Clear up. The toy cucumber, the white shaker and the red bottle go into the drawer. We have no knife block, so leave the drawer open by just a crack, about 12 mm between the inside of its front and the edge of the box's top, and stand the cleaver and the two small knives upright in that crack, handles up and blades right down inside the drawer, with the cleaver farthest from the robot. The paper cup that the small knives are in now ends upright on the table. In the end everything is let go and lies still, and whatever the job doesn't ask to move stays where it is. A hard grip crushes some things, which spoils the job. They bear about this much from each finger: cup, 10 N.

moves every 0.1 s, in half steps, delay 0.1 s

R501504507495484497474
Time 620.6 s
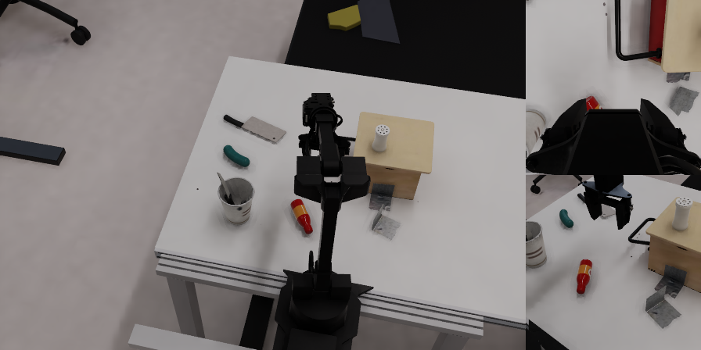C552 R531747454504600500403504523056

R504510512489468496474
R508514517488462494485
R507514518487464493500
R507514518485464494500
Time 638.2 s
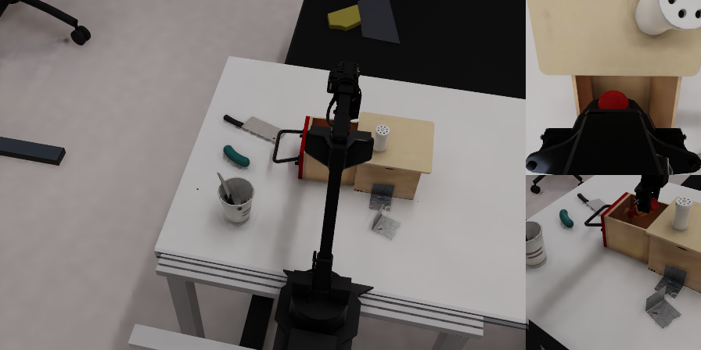C552 R542755478499600500519500598027

R502536496
R502532496
R500528497
R500526497
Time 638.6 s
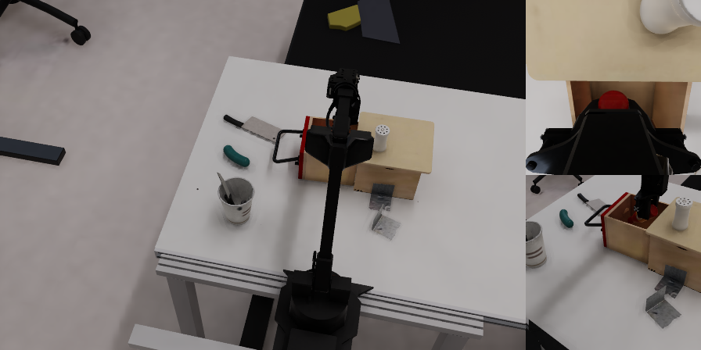C552 R542759478499600500520500598027

R500526497
R500528497
R502524496
R502518496499500498514
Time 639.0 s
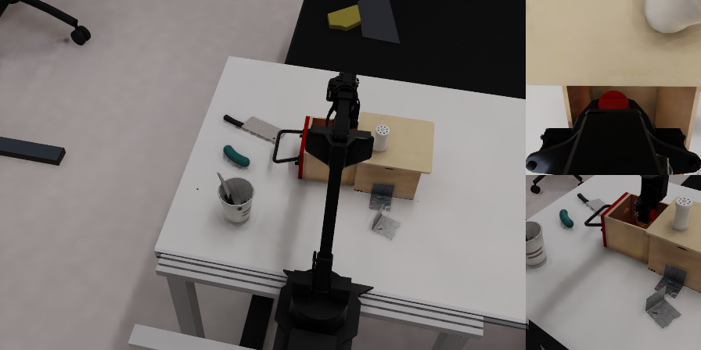C552 R542762478499600500520500598027

R500512497500500500507
R500510497500502500505
R500510497
R500510497
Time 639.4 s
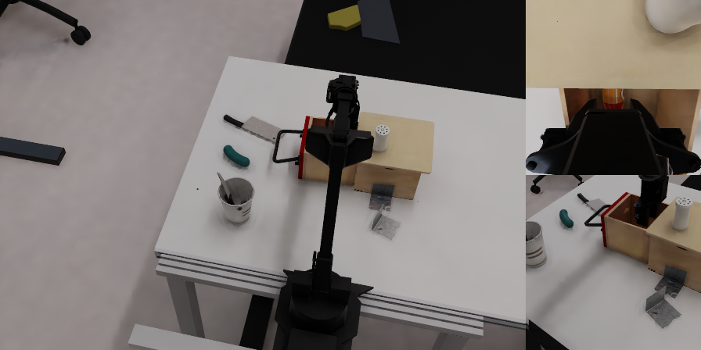C552 R542763478499600500520500598034

R500506500
R502506499
R499504498
hold
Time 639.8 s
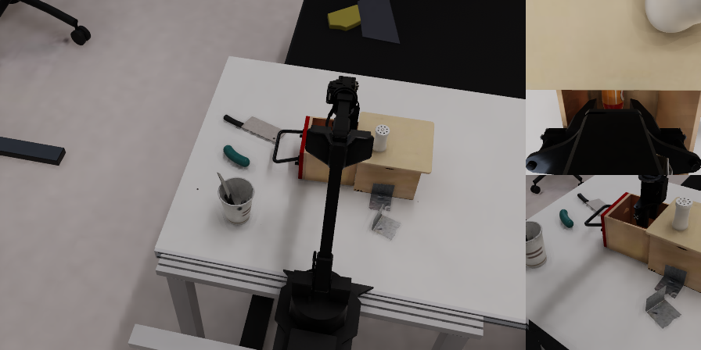C552 R542764478499600500520500598034

hold
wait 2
R498460501
R495418504
R472422500505504509500
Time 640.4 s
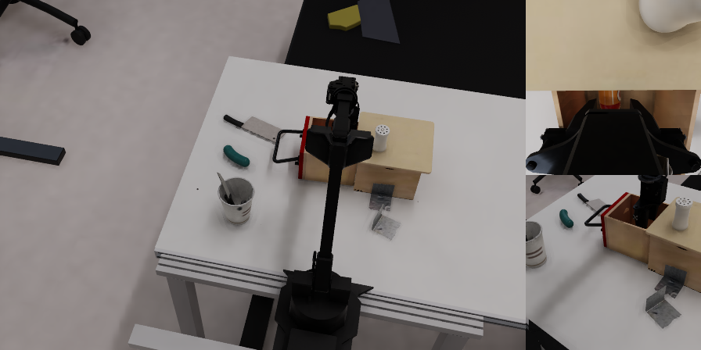C552 R542762477499600498521503598034

R449434500511510514500
R428464497511514520510
R415482500513514523510
R426488501512510518506
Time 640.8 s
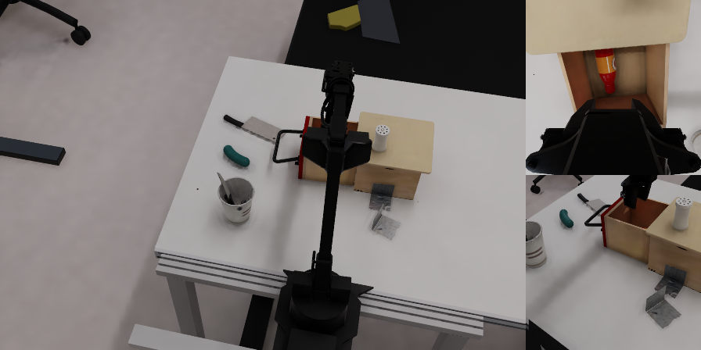C552 R533752477490599505530499595040

R428488500511508517500
R422490499512512521500
R429492495509510518500
R428492497509510518500
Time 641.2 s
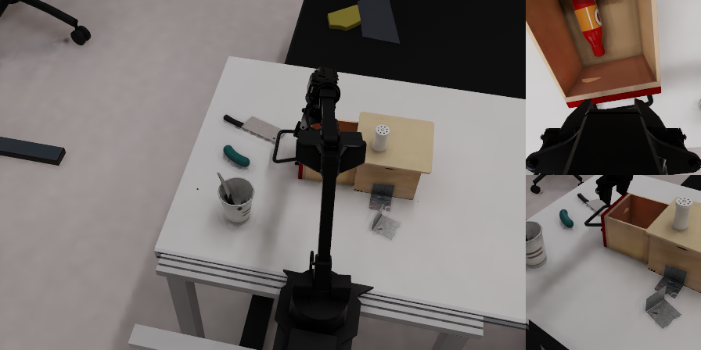C552 R520752477479597513540496592043

R421496497512514521500
R432496496509510518500
R430504493511510520500
R428512497513516523500
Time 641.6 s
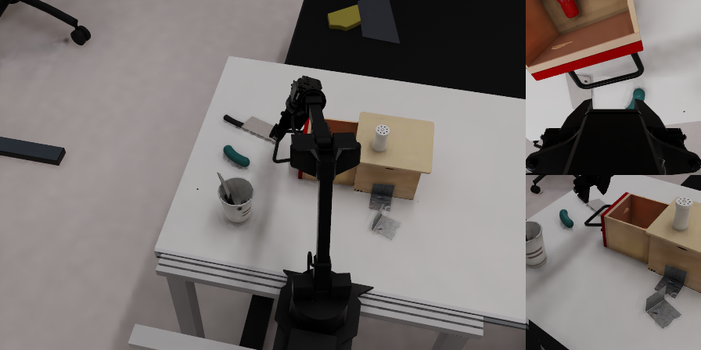C552 R507752477469592523549495587043

R442510493507510518500
R445520493507506515500
R448530496509510518500
R451534491505508516500
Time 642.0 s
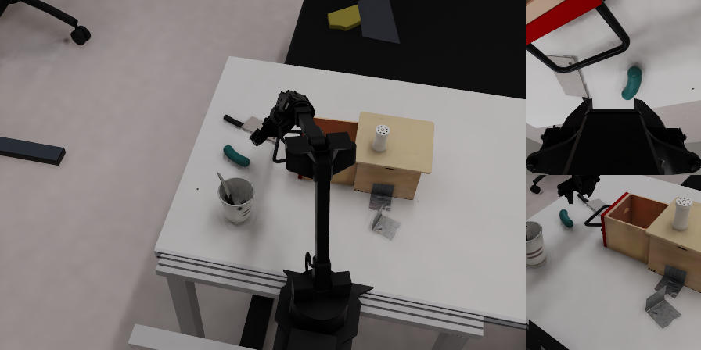C552 R497756478461586534559495581043

R468520492502502509500
R477520493502502506500
R477520498505504509500
R476524496502504509500
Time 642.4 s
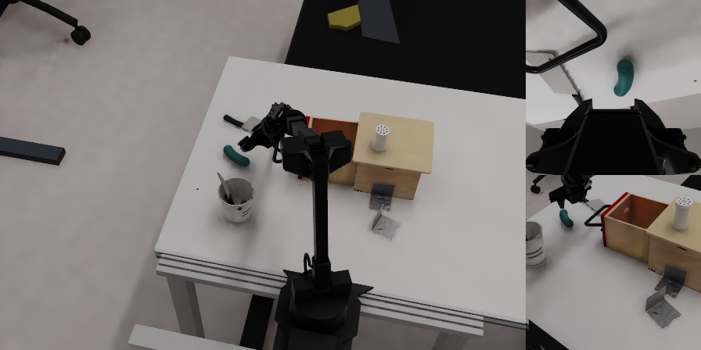C552 R491760477456581539563497578043

R479522496501504507500
R483516495502502506500
R485512497502502506500
R485512497
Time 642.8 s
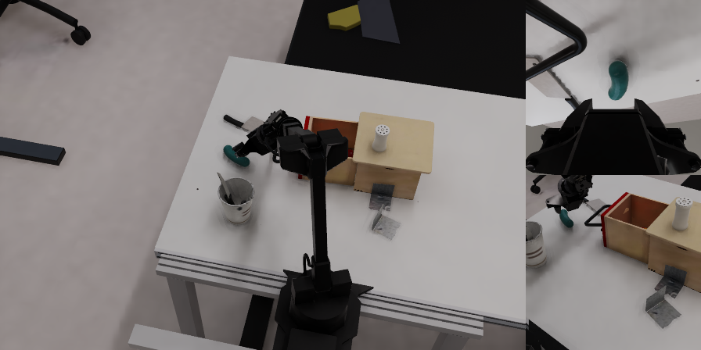C552 R488764477454578542565498576043

R485512497501502504500
R486512496502502506500
R489508496
R493504498
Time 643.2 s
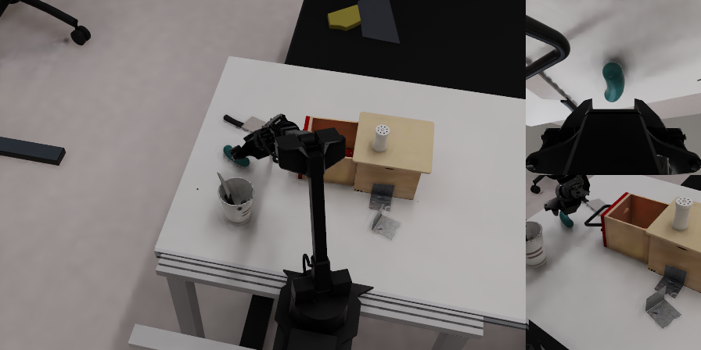C552 R486766477452576543567499575043

R496500498
R496500498
R496500501
R496498501
hold
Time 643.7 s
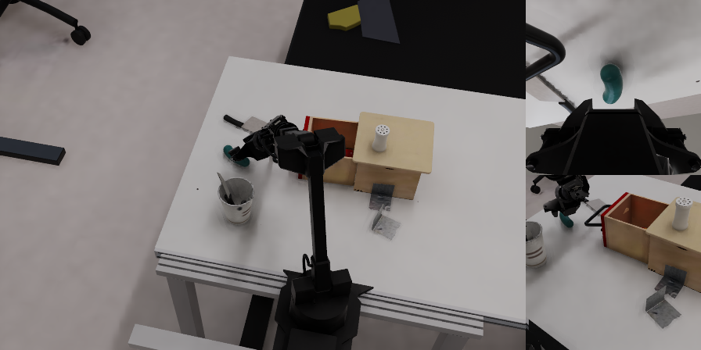C552 R486767476452576543567500575043

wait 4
R501518502500504500500
R500536500
R502546496497504500500
R502548493
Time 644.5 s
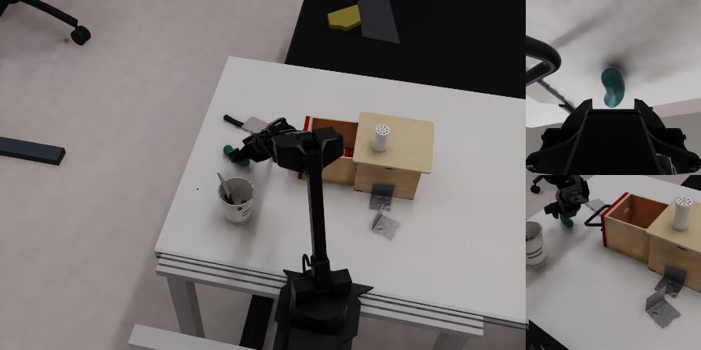C552 R486770477452575545568499574043

R502536496
R501528494
R501516494
R502510496
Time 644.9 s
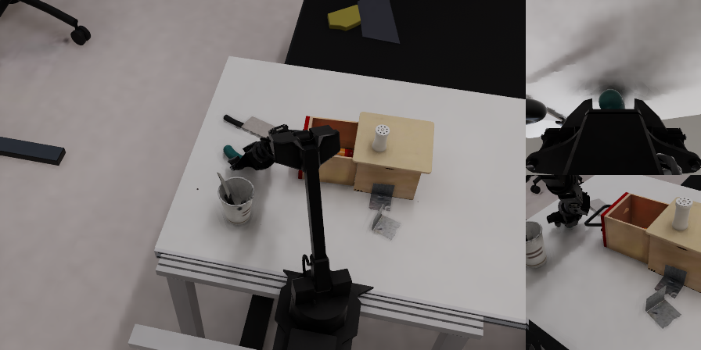C552 R486776477452575545568499573043

R502504499499500498460
R500504497499500498460
R500504497499500498471
R502504499499500498475
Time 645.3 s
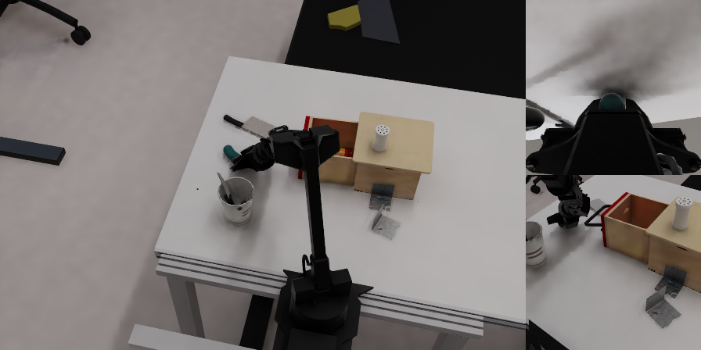C552 R486776477453576545568499573026

R502504499499500498475
R500502497500500500475
R498478501
R495452504501498504490
R497432505
R499420508504500502490
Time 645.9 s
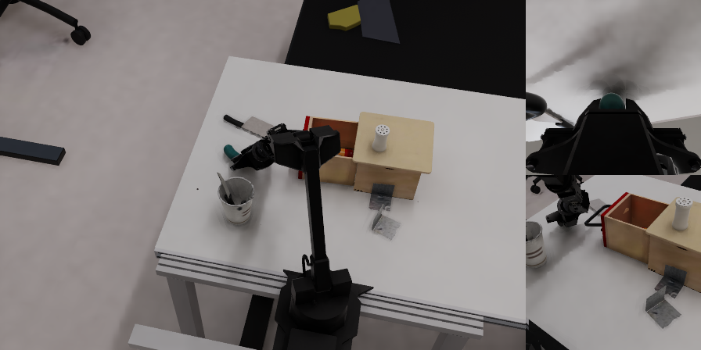C552 R486774476454577543569500573026

R499442508
R498466510507498502490
R497484505
R498486504
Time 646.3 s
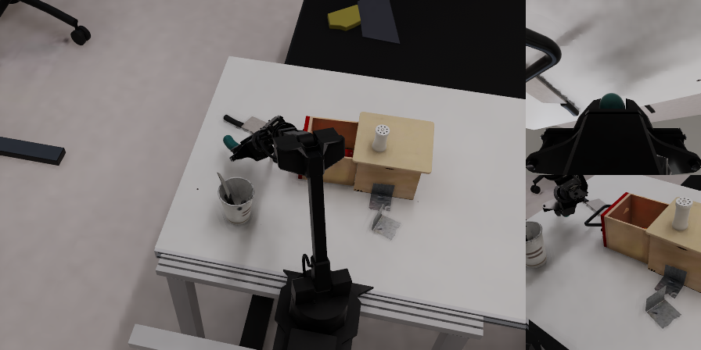C552 R486767476454577544569500572026

R498486504
R498488504
R499490506
R501494504
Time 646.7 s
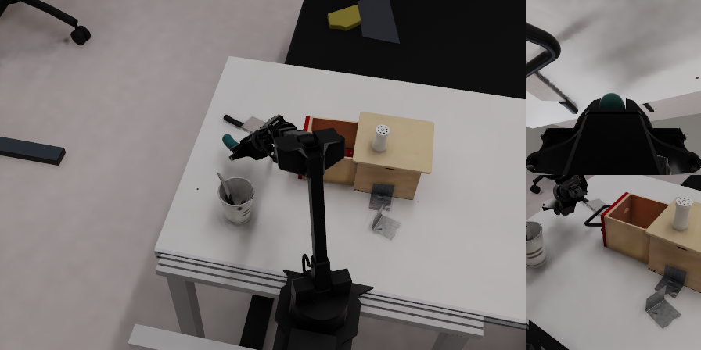C552 R486766476453577544569500573026

hold
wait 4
R526486497497494493490
R556474496492488483490
R565466504495492484490
